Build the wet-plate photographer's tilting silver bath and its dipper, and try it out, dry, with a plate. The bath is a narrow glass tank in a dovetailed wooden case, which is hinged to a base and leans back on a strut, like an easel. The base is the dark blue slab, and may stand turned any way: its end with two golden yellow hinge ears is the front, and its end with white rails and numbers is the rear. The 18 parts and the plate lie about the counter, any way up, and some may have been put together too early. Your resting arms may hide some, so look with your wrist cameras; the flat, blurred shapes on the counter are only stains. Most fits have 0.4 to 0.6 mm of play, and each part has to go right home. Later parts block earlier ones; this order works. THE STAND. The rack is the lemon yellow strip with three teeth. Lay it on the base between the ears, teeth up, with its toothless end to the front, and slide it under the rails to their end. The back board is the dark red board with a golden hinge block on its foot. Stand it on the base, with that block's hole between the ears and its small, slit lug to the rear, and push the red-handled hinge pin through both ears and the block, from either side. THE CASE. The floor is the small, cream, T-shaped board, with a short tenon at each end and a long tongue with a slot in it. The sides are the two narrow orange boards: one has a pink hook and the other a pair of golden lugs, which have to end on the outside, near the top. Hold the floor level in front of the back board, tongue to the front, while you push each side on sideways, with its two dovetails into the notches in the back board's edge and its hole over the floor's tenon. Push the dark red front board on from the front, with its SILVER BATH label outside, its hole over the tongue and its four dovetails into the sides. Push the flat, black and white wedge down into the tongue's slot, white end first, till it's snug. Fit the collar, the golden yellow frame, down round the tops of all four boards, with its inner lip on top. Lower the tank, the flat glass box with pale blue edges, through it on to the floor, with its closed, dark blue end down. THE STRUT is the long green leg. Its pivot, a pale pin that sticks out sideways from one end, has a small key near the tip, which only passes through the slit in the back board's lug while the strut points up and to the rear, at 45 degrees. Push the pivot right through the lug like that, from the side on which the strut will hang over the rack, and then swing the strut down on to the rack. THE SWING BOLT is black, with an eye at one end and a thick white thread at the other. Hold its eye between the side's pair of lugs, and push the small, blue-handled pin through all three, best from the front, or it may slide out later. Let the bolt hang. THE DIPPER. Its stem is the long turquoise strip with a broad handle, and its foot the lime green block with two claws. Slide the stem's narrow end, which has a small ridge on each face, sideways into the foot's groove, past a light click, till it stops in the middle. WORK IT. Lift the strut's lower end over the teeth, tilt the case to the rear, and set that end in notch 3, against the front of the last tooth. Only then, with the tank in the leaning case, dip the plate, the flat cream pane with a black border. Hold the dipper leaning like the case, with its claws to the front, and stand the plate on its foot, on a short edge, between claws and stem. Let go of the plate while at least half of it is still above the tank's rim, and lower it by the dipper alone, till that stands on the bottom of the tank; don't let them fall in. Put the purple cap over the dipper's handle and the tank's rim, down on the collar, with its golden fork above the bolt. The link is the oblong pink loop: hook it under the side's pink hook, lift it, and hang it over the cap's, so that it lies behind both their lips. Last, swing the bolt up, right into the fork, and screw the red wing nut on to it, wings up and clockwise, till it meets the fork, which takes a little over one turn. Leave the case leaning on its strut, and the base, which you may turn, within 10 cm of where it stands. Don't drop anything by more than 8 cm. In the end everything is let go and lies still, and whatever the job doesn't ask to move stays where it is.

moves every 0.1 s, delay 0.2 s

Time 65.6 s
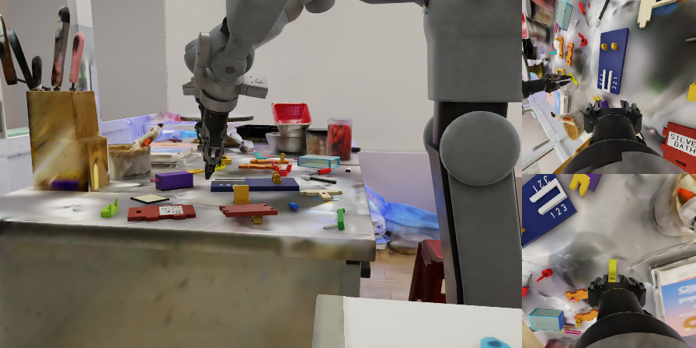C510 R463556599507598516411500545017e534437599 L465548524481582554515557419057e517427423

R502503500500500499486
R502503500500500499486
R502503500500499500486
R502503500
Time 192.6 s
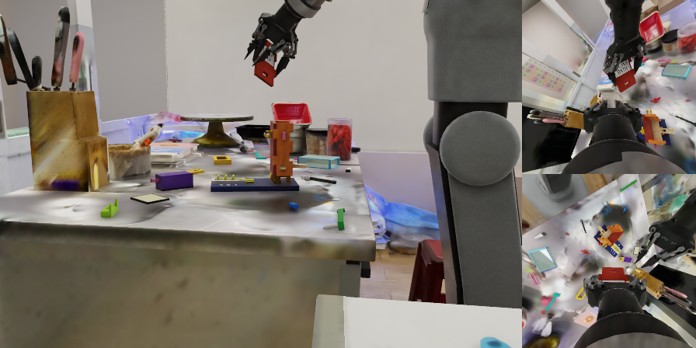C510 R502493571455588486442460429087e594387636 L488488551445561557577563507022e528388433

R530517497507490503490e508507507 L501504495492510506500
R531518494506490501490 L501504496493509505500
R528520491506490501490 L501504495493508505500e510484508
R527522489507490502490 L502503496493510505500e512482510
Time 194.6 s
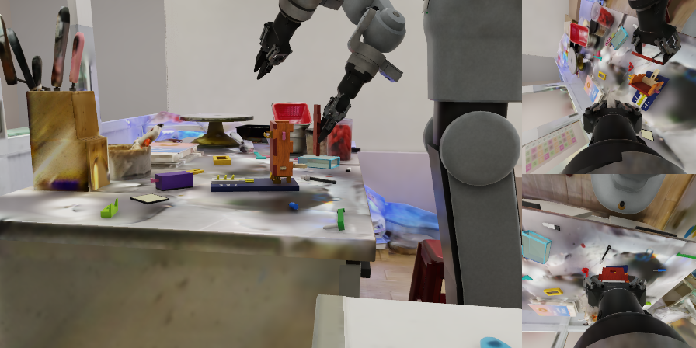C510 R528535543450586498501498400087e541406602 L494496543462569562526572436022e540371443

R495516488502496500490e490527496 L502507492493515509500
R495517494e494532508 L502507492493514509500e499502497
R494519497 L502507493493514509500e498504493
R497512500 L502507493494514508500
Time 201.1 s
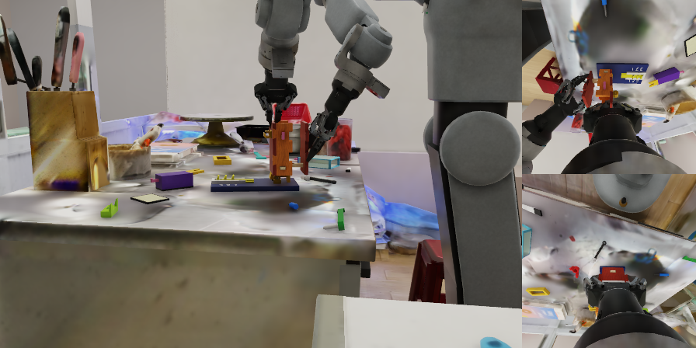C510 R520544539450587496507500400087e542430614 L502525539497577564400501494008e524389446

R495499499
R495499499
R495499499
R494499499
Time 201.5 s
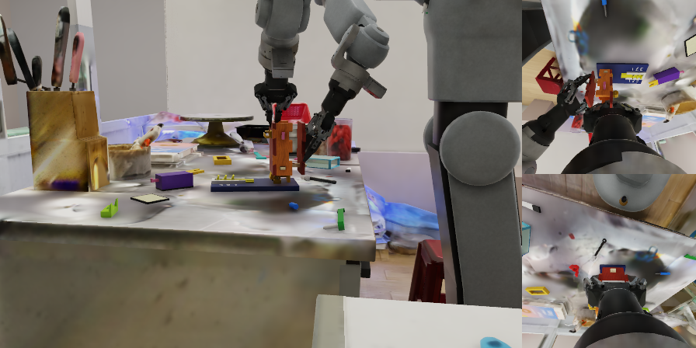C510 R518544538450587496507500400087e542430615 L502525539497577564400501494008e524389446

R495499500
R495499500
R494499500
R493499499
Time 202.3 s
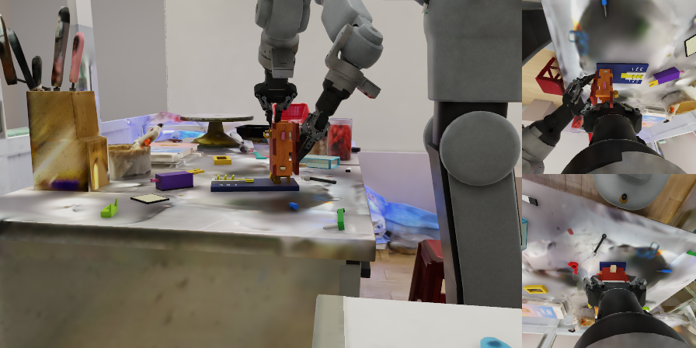C510 R515544538450587496507500400087e542429615 L502525539497577564400501494008e524389446

R498499500e499494498
Re499494498
hold
hold
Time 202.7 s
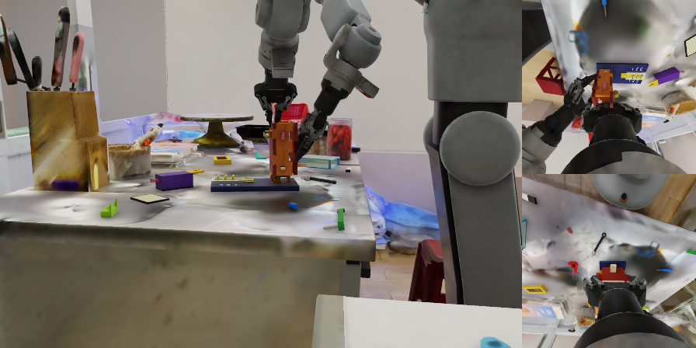C510 R514543538450587496506499400087e542429614 L502525539497577564400501494008e524389446

hold
R498500500
R497500500499499500490
R497500500
R497499501
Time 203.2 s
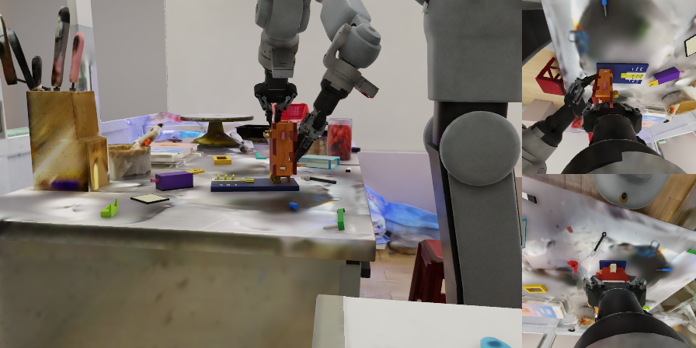C510 R513544538451587495507499400087e542428614 L502525539497577564400501494008e524389446

R497499501
R497500500
R496500500
R496500500
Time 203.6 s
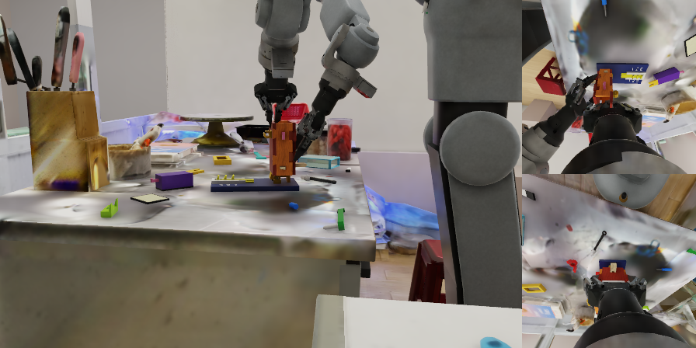C510 R513544538450587495508499400087e542428615 L502525539497577564400501494008e524389446

R495499500501501500490
R494497501503502501490
R494494501503502502490
R494494501500501501490
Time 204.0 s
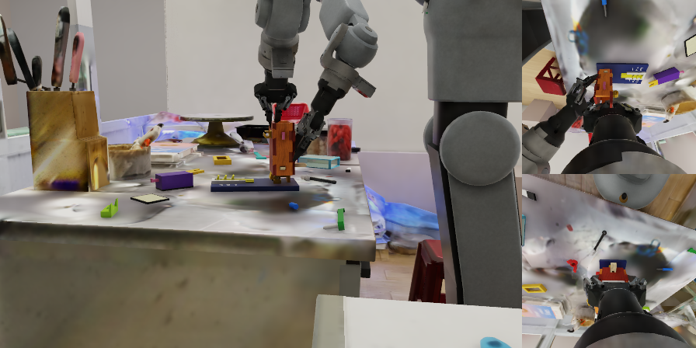C510 R512543538451587497507501400087e542427614 L502525539497577564400501494008e524389446

R494495500
R494495500
R494496500
R494496500
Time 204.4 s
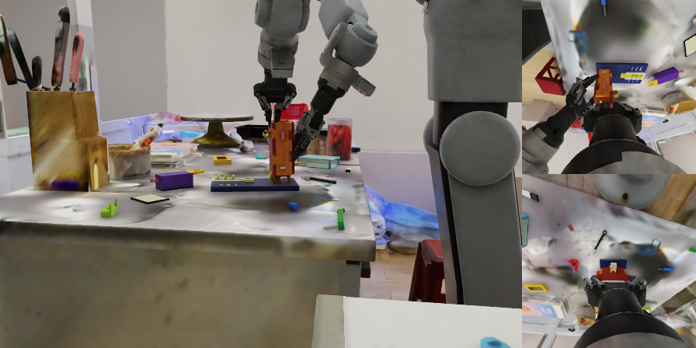C510 R512543538451587498506501400087e542427613 L502525539497577564400501494008e524389446

R494496500
R495496500
R495496500
R495497499 L502501500
R496497499 L502501500
R497498499 L503501500
R497498499 L502501500
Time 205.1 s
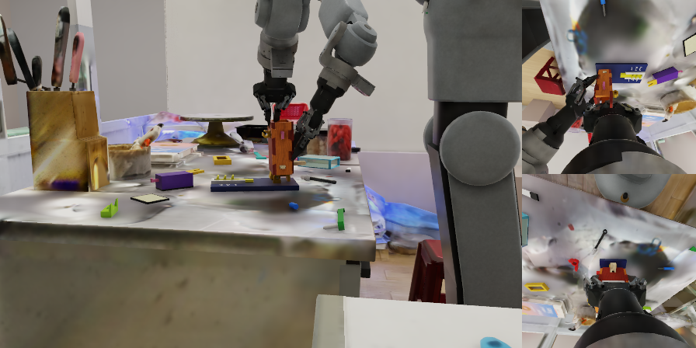C510 R512543539451587498506501400087e542427614 L501525539496577564400500493008e524389446

R497498499 L502501499
R497498499 L502501499
R497498499 L502501500
R497498499
R497498499
R497498499
R497498499
R497498499
R499498499
R501498499
R502499499
R504500498499498500490
R506500498
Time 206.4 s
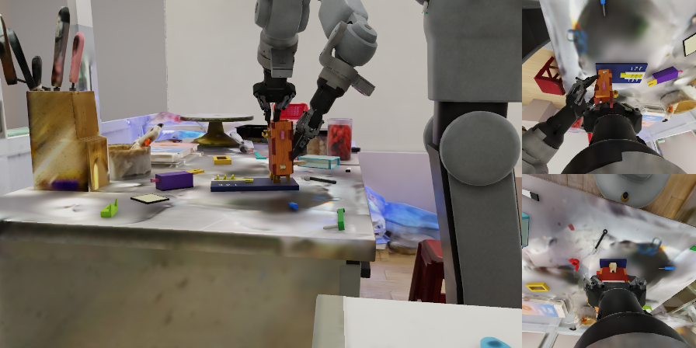C510 R512543539451587498505501400086e542427614 L502525539496577564400500494008e524389446

R507500499
R506500498
R505500498
R505500498
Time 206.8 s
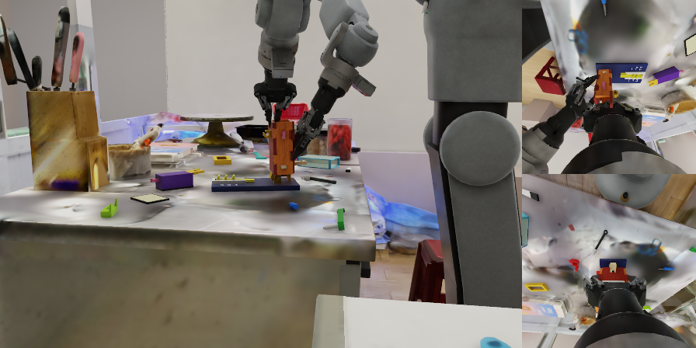C510 R512543539451587497506500400086e542427614 L502525540497577564400501494008e524389446

R505500498
R505500498
R504500498
R503500499 L498500499
R502500499 L498500499
R502500499 L498500499
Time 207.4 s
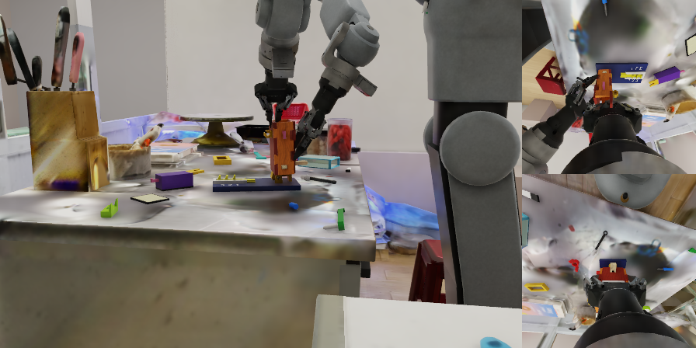C510 R513543539451587497507500400086e543427615 L503525540497577564400501494008e524389446

R503501499499497499490 L498500499
R504501500498495498490 L498500499
R502500501499497498490
R499498502499499500490
R498498501498499501490
R498499501
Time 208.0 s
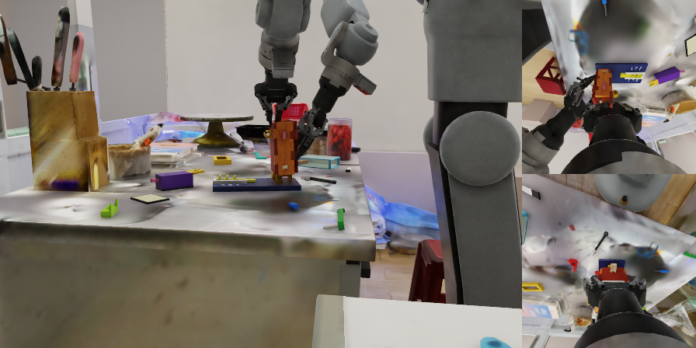C510 R514542538452587492512498401086e544426617 L502525539497577564400501494008e524389446

R496499501499499502490
R494500501500499502490
R494500501
R493498501501500501490
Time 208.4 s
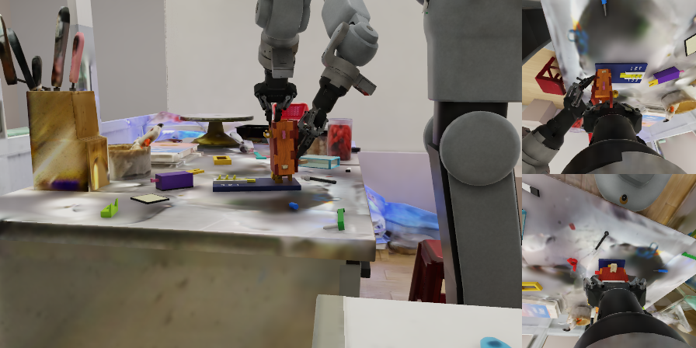C510 R514542538451587490514497401086e545425618 L502525539497577564400501494008e524389446

R492496501
R492495501501501502490
R492496501
R492496501
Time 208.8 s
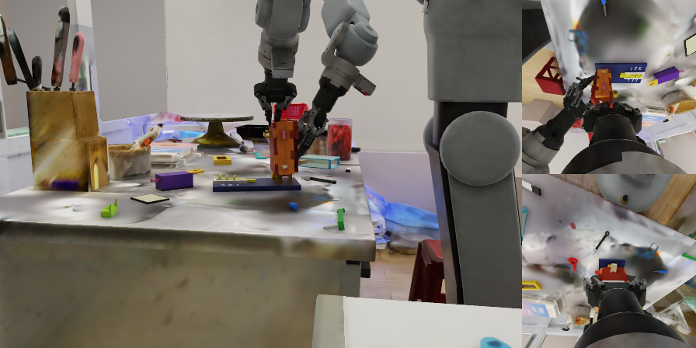C510 R514542538451587491514498401086e545425618 L502525539497577564400501494008e524389446

R492496501
R492497500
R492497501
R493497501
R493497500
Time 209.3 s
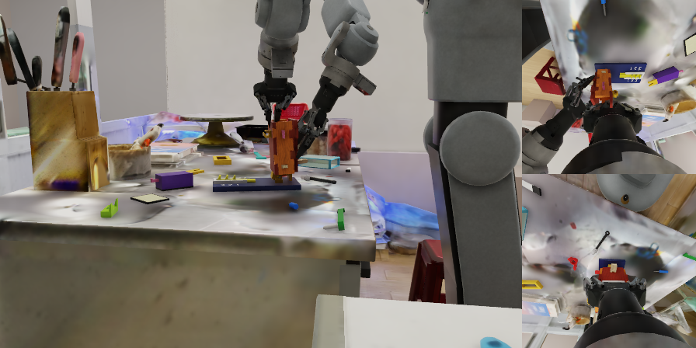C510 R514542538451587491514498401086e545425617 L502525539496577564400501494008e524389446

R493497500
R495498500
R497498501
R498499500
R500500500 L502501500
R501501500500500500490 L502501500
R503503500 L503501500
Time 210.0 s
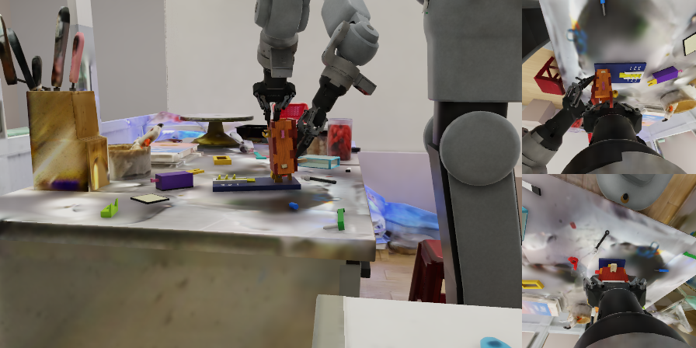C510 R513541539450586492513498401087e545425617 L501525540496577564400500494009e524389446

R504503500 L502501500
R505504500501500499490 L503501500
R505504500 L502501500
R505504500 L502501500
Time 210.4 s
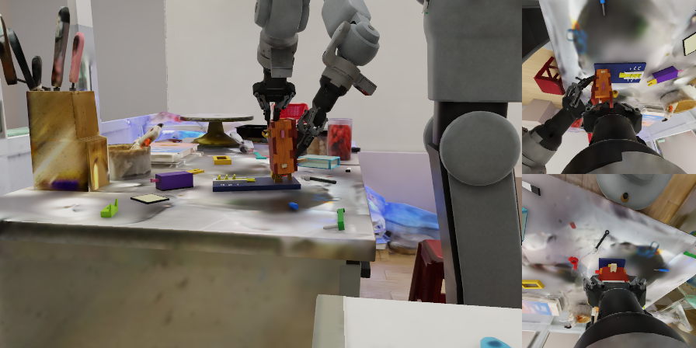C510 R513541539450586492513499401087e544425617 L501525540496577564400500494009e524389446

R505504500 L502501500
R505504500
R504503500
R503502500
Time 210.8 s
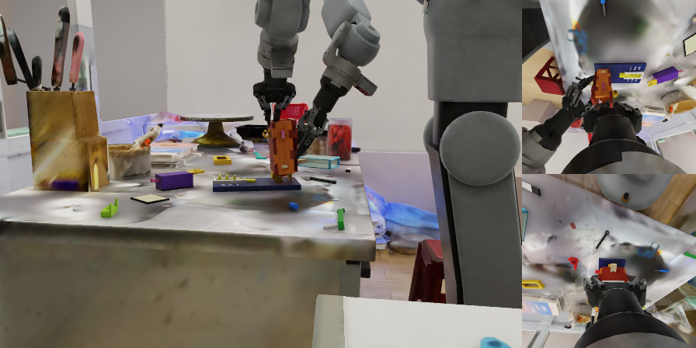C510 R514542538450586492513499401087e544425617 L502525539496577564400501494009e524389446

R502502500
R502501500
R501502500500500498490
R501503500500501497490
R498502500
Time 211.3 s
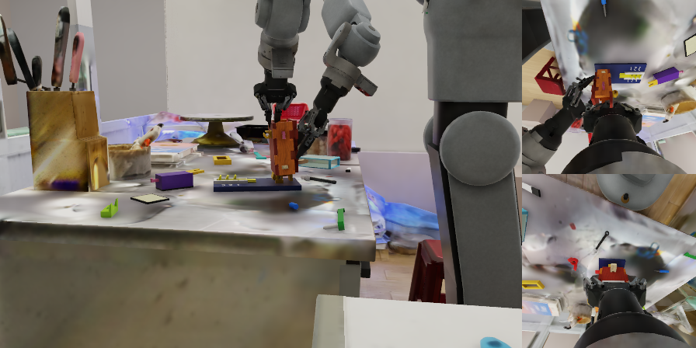C510 R514542538451587493513499401087e544426617 L502525539497577564400501494009e524389446

R497499501 L498499500
R497497502500501501490
R497495503
R495496503498500501490
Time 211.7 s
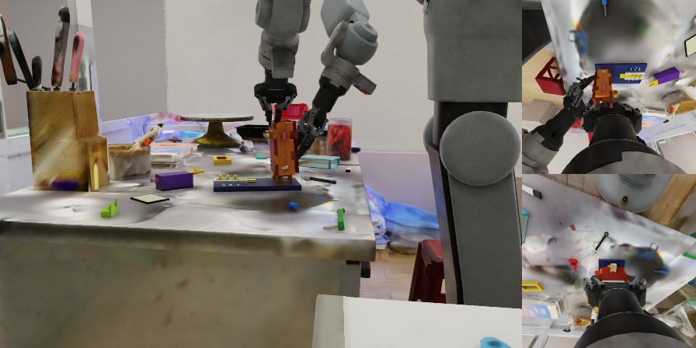C510 R514542539452588493512499401087e545425617 L502525539497577564400501494008e524389446

R493496503
R493496503501501502490
R492496503503501503490
R491496501
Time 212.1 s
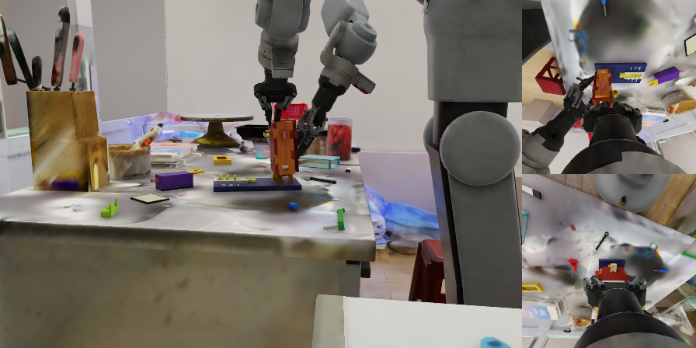C510 R514542539452588493512498401087e545425618 L502525540497577564400501494008e524389446

R491496501
R491496501
R491496501
R491496501
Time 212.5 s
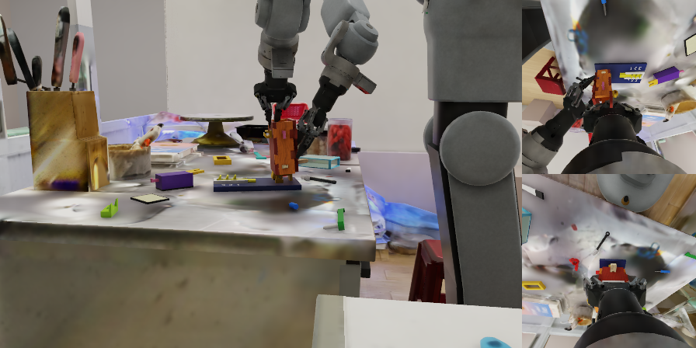C510 R514542539452587494512500401087e544425617 L502525540497577564400501494009e524389446

R491496501
R492496501
R492496501
R492496501
R492496501
R493496501
R495497501
R496498501
R498498501
R499499501499499501490
R501500501
R502501502
R503501502
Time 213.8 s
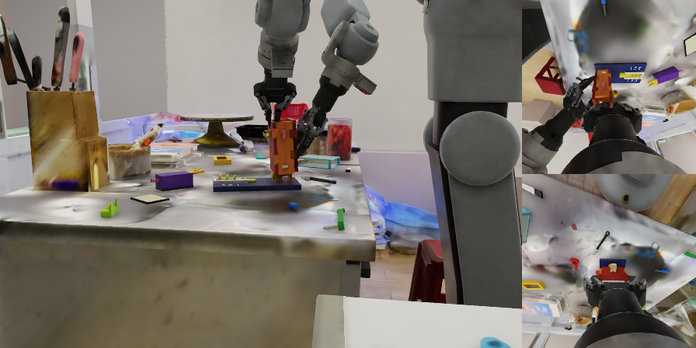C510 R514542539451587493513499401087e544425617 L502525539497577564400501494009e524389446

R503501502
R503501502
R503501502
R503501502
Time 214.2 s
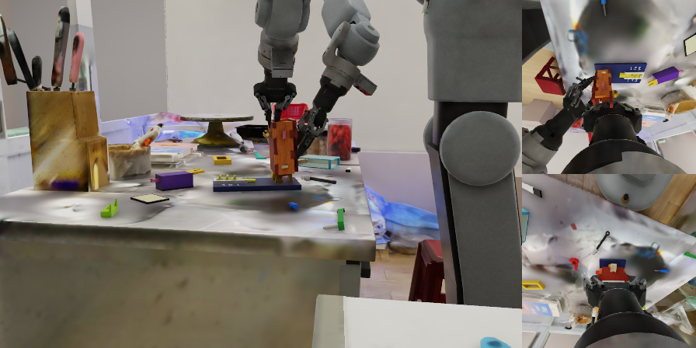C510 R514542539450587493513499401087e545425617 L502525539497577564400501494009e524389446

R502501501
R502501501
R502501501
R502501501
R501502502
R500502502500499499490
R499502501
R498501502
R497499502
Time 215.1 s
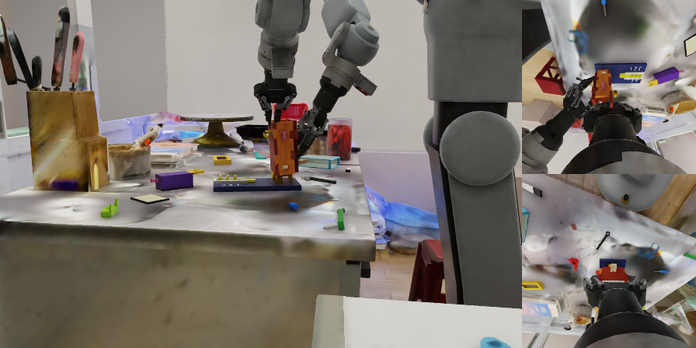C510 R514542539451587492514498401087e545425618 L502525539497577564400501494009e524389446

R496498502
R494497502
R493497502
R492497502
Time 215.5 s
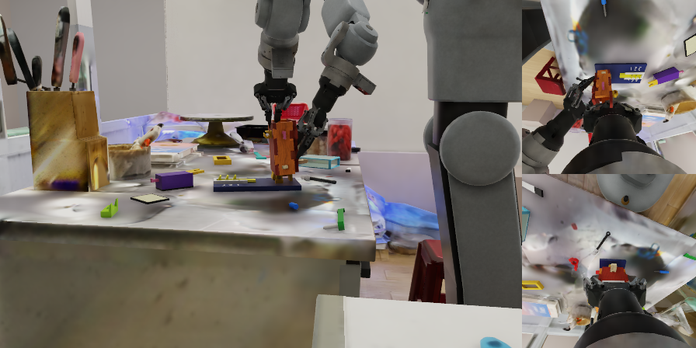C510 R514542539452587492514498401087e545425618 L502525539497577564400501494009e524389446

R491497502501501502490
R491495502501502503490
R490494502501502503490
R491495500
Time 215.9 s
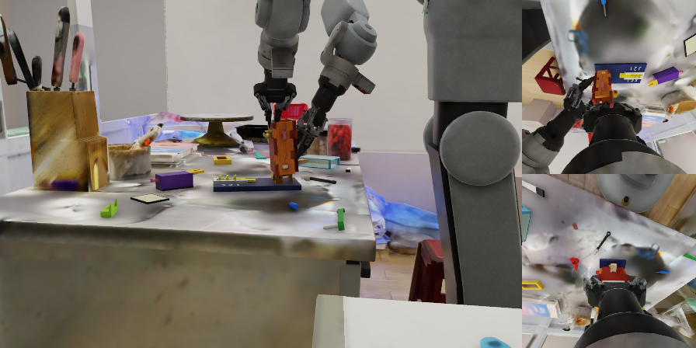C510 R513542540452587493513500401087e545424618 L502525539496577564400500494009e524389446

R492495500
R492495500
R492496500
R492496500
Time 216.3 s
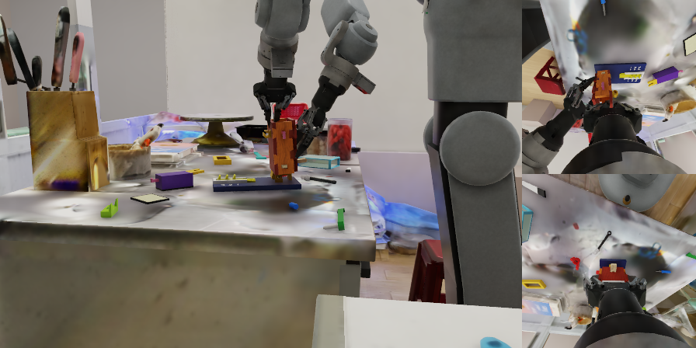C510 R513542540451587494513500401087e545424617 L502525540496577564400500494009e524389446

R492495500
R492496500
R492496500
R494496500
R495496500
R497497500
R498499499
R499500499500499502490
R501501499 L502501500
R502502499
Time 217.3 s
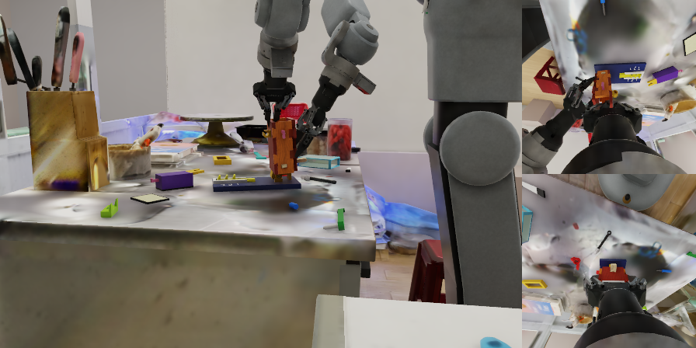C510 R513541540450586494513500401087e544425617 L501525540496577564400500494009e524389446

R503502499501499500490
R503502500
R502502500
R502502500
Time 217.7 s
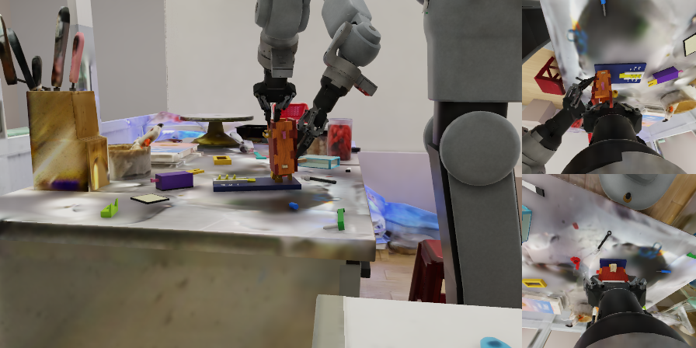C510 R514542540449586494513501401087e544425616 L502525539496577564400501494009e524389446

R502501500
R502501500
R502501500
R502501500
hold
R500502500499499499490
R499503500
R497502501
R496500501
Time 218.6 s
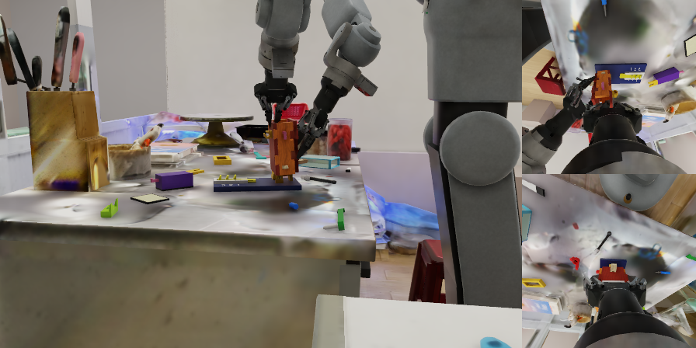C510 R514542540450586493515500401087e544425617 L502525539497577564400501494009e524389446

R496497502
R495494502
R494493501499502502490
R492494500499502503490
